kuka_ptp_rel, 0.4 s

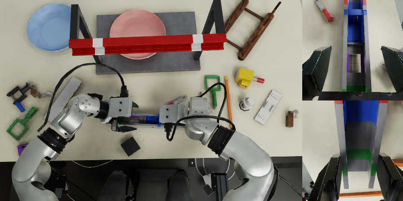R joints -78 -49 73 1 5 58 72, 299 -132 44, -1 2 -100, 100 -4 -1, 38. L joints -63 51 -55 12 -37 17 -60, 305 32 73, -3 -77 -64, -100 3 1, 63. Camera 136 -21 830, 28 1 -96, 2 -100 0

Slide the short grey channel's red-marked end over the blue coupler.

R: GRIP(0.0)
L: PTP_REL {A1 7.46, A2 -6.43, A3 15.61, A4 -1.66, A5 13.75, A6 6.68, A7 -7.88}
L: GRIP(63.3)
